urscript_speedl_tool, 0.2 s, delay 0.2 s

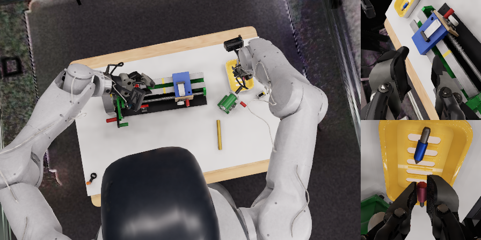R 245 1307 375, -2 100 3, 94 1 34, 11. L -101 1148 284, 84 53 8, -32 62 -71, 24. Camera 1361, 0 99 15, 100 0 0

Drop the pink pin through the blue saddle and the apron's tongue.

speedl(in_tool([0.003, 0.020, -0.105, 0.19, 0.62, -0.18]), a=5) # right
rq_move(255) # right
speedl(in_tool([0.000, 0.000, 0.000, 0.00, 0.00, 0.00]), a=5) # left
rq_move(203) # left
